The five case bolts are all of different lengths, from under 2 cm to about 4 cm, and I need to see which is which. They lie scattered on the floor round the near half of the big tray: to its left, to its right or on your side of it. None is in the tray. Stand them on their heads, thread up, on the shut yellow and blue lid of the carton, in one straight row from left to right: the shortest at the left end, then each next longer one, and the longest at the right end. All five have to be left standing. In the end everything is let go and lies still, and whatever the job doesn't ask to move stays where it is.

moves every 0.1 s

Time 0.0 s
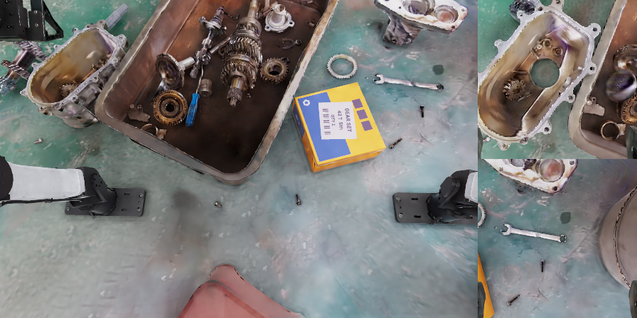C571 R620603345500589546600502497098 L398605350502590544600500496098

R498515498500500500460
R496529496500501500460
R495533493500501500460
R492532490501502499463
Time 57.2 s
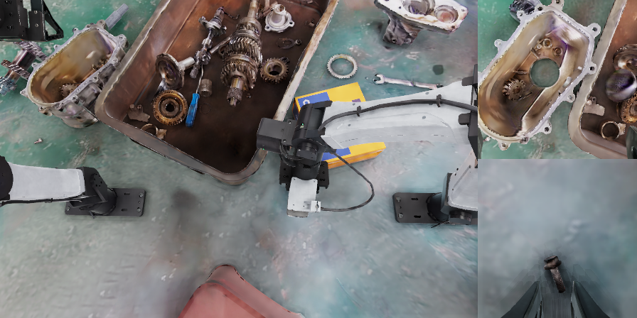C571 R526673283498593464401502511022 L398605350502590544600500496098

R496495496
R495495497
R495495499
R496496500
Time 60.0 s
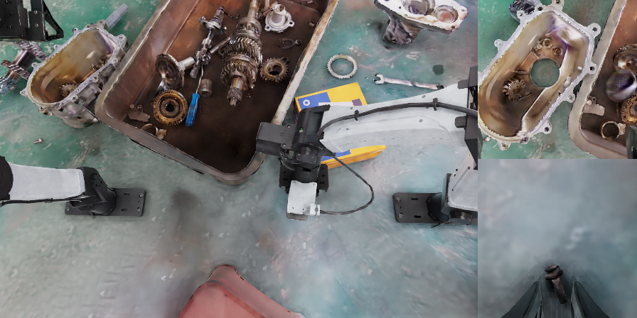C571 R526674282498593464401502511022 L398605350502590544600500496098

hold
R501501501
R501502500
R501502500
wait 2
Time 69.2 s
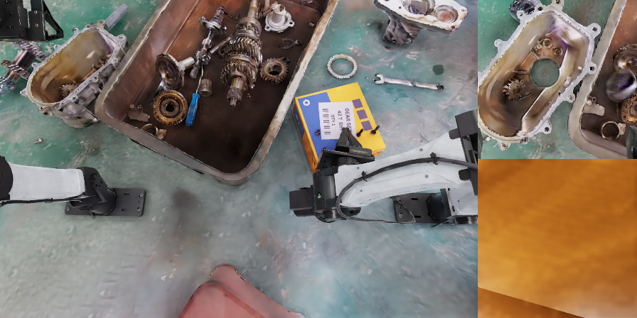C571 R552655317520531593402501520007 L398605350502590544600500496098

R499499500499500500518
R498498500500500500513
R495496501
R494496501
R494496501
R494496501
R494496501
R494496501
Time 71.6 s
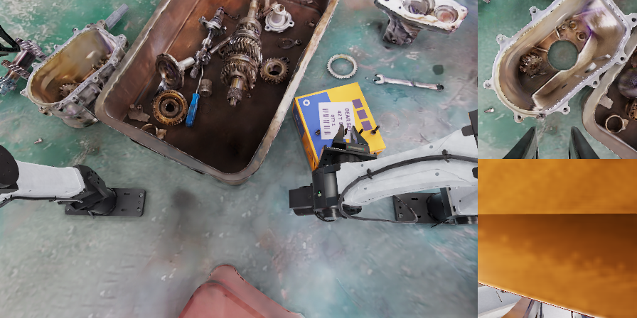C571 R552651317520531593402503521022 L386606343500593538598493517023

R501475501499501504500 L475507489498488491500
R503468501498502505500 L473511487497487490500
R502471501498502506500 L479510489498489492500
R505469503497503507500 L482514490497490492500
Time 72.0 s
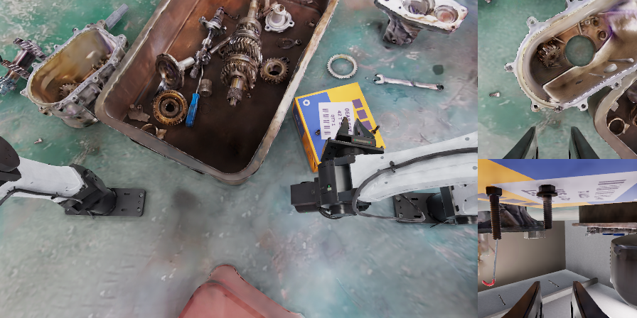C571 R551641317519532593402498520022 L375609338501594535593486534023

R510466505496505507500 L482518489496489490500
R511466506496506507500 L482521489495488490500
R514466508495508509500 L483524489495487489500
R518468510495509508500 L484525489495486489500
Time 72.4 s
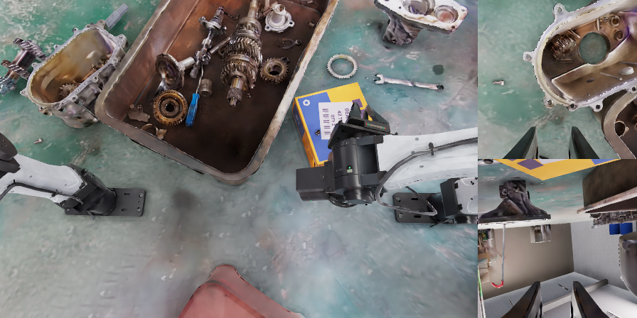C571 R554629320521535591404492526022 L368614334504595530586482547023

R518472510495509508500 L485523491496486490500
R521473512495510509500 L485525493496484489500
R525475514495512509500 L484527492496482489500
R524479512495511507500 L487524494496484490500
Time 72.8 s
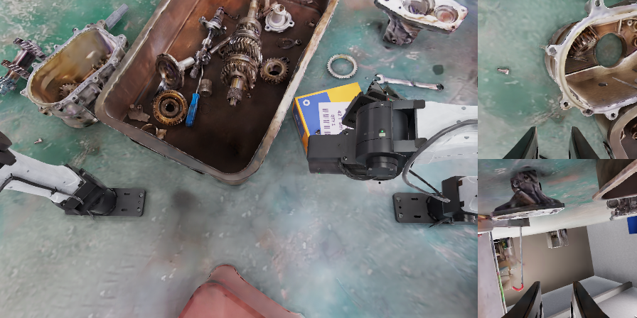C571 R560619324527539588408483536022 L363621331507596526576478561023

R526483514496513509500 L488527493496482489500
R528485516496515510500 L487530493495480488500
R532487518496517511500 L486535492494477486500
R533488518496517512500 L487536493494476486500
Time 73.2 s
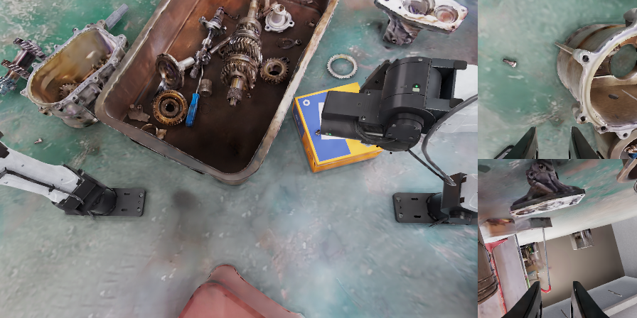C571 R569613331537543582418475551022 L358630329512597523561475576023

R532492517497517512500 L490535493494475486500
R531495516497517512500 L493533493493474486500
R528499516498516513500 L494532495493474485500
R528501515499516514500 L495531495493473485500
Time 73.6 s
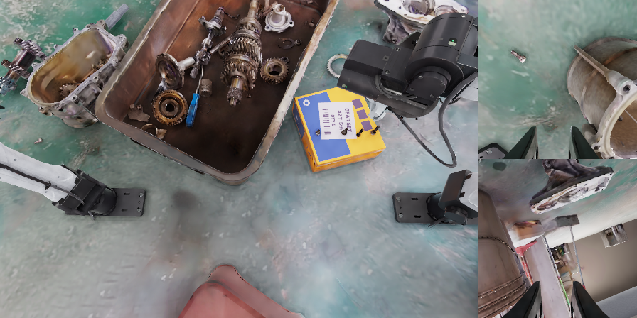C571 R579611337547548574433465565022 L354639327518596519538475589023

R527503514499515513500 L496530496493473486500
R525504513500514513500 L498529496493473486500
R523507512501512513500 L499528497493473486500
R522510510501511512500 L499527497493473485500
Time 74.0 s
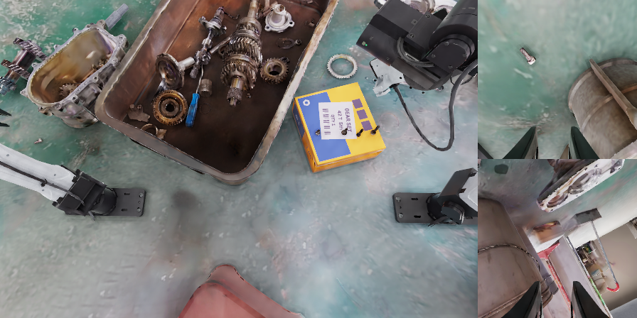C571 R585611343551552569448454572022 L352646326524596517516479596023

R521514507500509511500 L500525497493472485500
R520519506500508510500 L501524498493472485500
R517520504500507510500 L502522498493472486500
R516520503500506510500 L502521499493473485500
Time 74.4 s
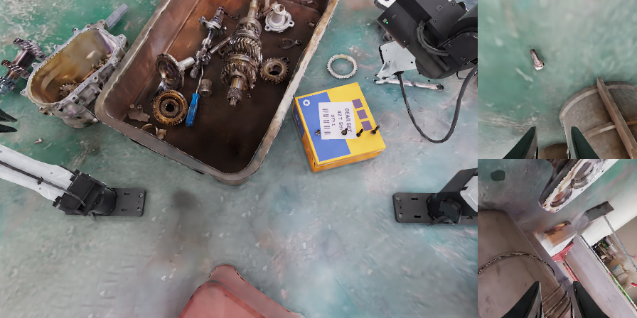C571 R591613347552554567462444574022 L351653325531594517489485598023

R513520502501504510500 L503520499493473485500
R511521501501503510500 L502519499492473485500
R509521499501501509500 L503517499493476487500
R508520498501501508500 L503515499494480489500
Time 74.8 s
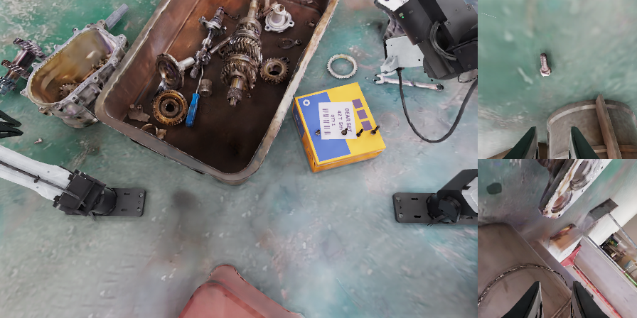C571 R595618350549554568473435571022 L351658325538591519463496593023

R506517496499500505500 L503511499496485492500
R504514496498500504500 L503512499498490494500
R503513497498499503500 L502513498499494495500
R503513498498500504500 L503515497499496495500
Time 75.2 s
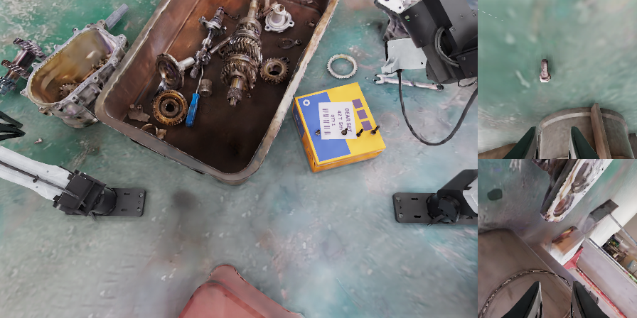C571 R596619350547555569476433570022 L350660326538590520456499590023

R503513497498500503500 L503515497499496495500
R503512497498500503500 L503513497499497496500
R502511496498500503500 L504509498499497496500
R502510496498500502500 L504507498499497496500
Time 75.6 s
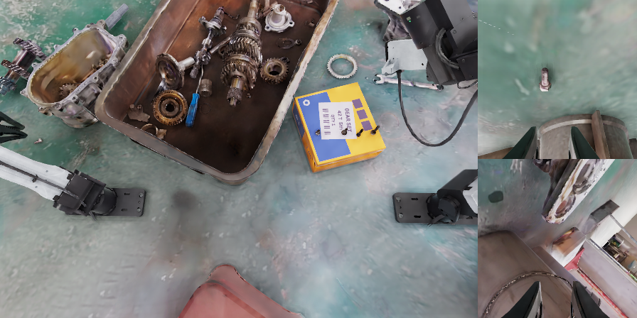C571 R596620350546555569476432569022 L350662325539590520455499589023

R502509497498500502500 L504507498499497496500
R502509497498500502500 L504507498499497496500
R502507498 L504507498499497496500
R501504498 L503505498499498497500
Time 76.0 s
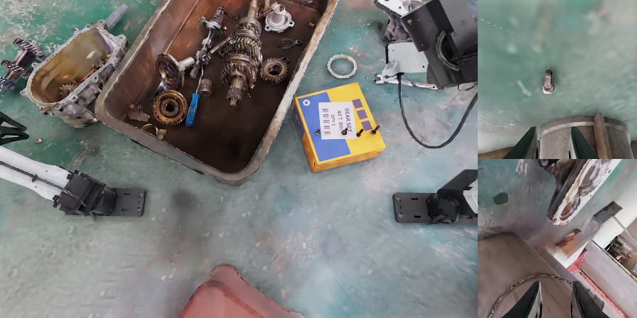C571 R596622349546556569477433570022 L351663325541589520454501589023

R500502499 L502503499
hold
hold
hold
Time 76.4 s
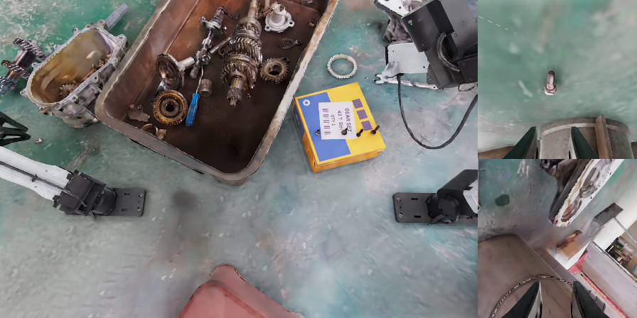C571 R596622349545557569477433571022 L351664325541589520453501588023

hold
L498509498
L497516497
L498515496500501499500
L499513496
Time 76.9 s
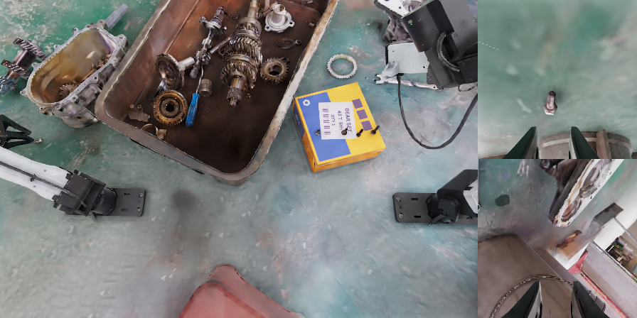C571 R596622349545557569478433571022 L350668324541589521452502588023

L498511497500503501500
L498511497500504501500
L499510497500504500500
L499508496500504501500
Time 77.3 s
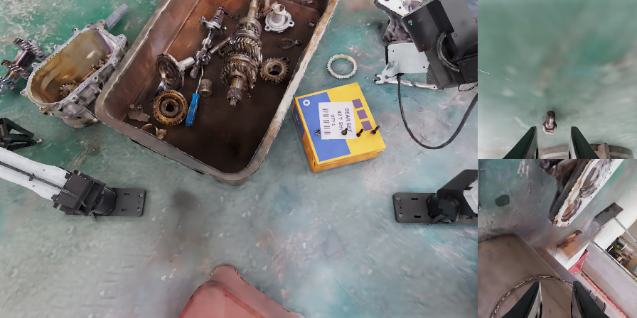C571 R596622349545557569478433571022 L350672324542588521452502588023

L499507496500503501500
L499505497500503501500
L499505497500503501500
L499504497500503501500
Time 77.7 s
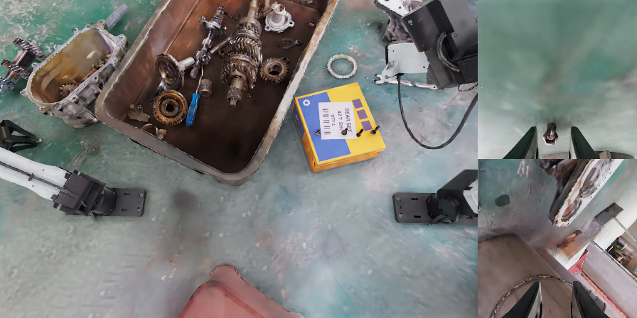C571 R596622349545557569478433571022 L349673323542588521453501588023

L500503497499503501500
L499502498499503501500
L500503498499503501500
L499505498499503501500
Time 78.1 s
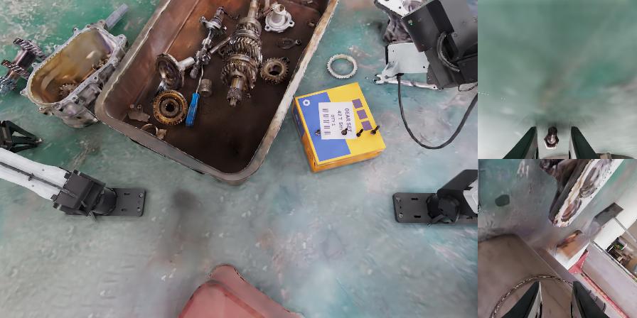C571 R596622349545557569478433571022 L349674323542588521453501588023

L500504498499503501500
L500503498499503501500
L500502498499503501500
L500502498499503501500
L500502498499503501500
L501502498499503501500
L500502498499503501500
L500502498499503501500
L500502498499503501477
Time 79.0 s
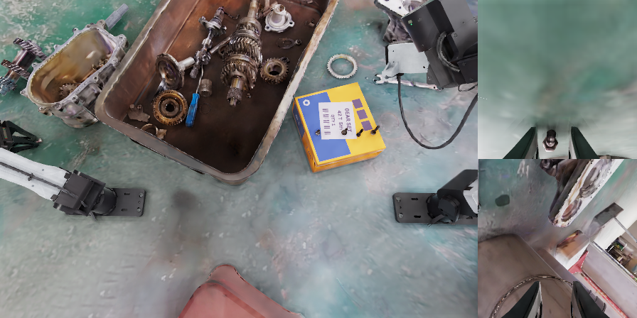C571 R596622349545557569478433571022 L349674323542588521453501588014

L501502498499503501477
L501502497499503501494
L501502497499503501500
L501502498
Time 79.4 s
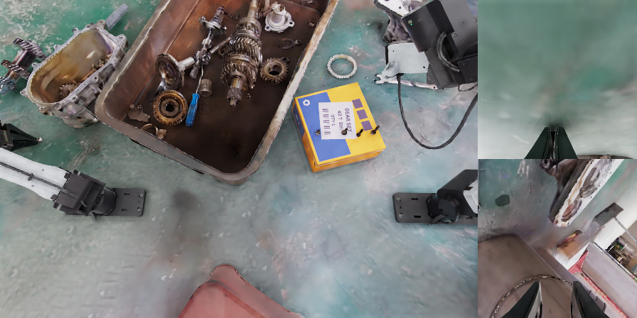C571 R596622349545557569478433571022 L349674323542588521454500589005

L501502498
L501494498
L501486498
L503465498503506506496
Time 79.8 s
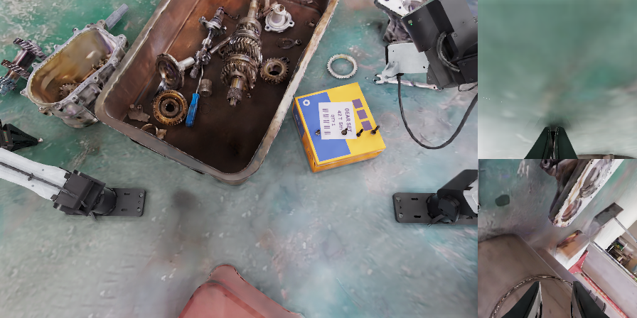C571 R596622349545557569478433571022 L350674323543588520455502589005

L503445500507511512496
L507430503512515519496
L513427505515517521496
L526433505515519520496
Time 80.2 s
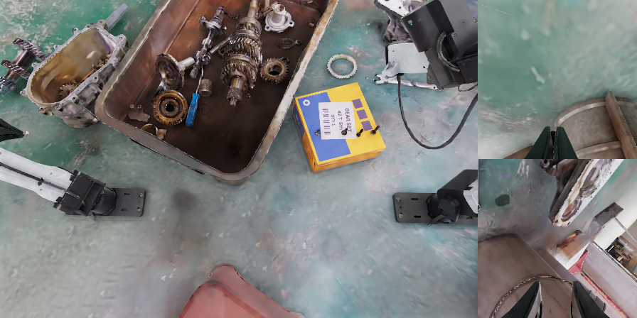C571 R596622349545557569478433571022 L354655321532592523468488594005

L537441504514520519496
L546448504514520517496
L551452505515519517496
L549460505514517514496
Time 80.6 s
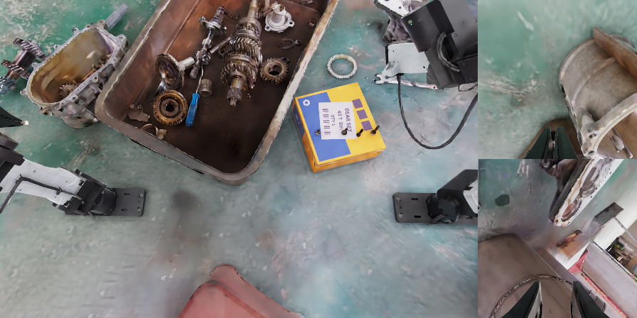C571 R596622349545557569478433571022 L366641321521594528489474596005

L546467504513515512496
L543473504512513510496
L544476503511513509496
L545476503511512509496
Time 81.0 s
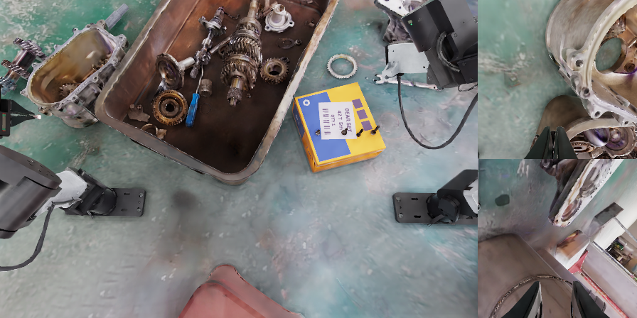C571 R596622349545557569478433571022 L380633321514593535508464593005

L544477502511511509496
L545479501510510508496
L546482499509508508496
L537486497507505506496
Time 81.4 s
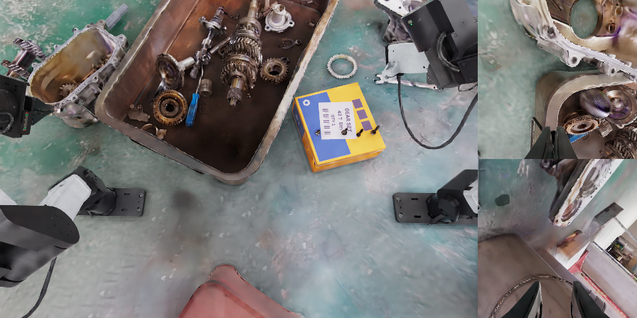C571 R596622349545557569478433571022 L397626322510589544532455583005

L529488497506501505496
L524489498506500505496
L525490498506500506496
L524490497506499506496
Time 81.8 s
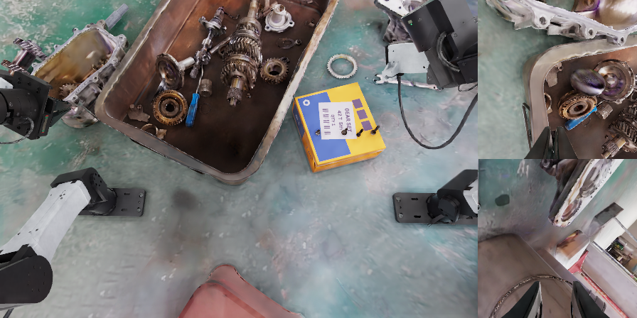C571 R596622349545557569478433571022 L407623321510587548544452576005

L522490497506497506496
L519490498507495506496
L517488500509494506496
L516486502511493506496
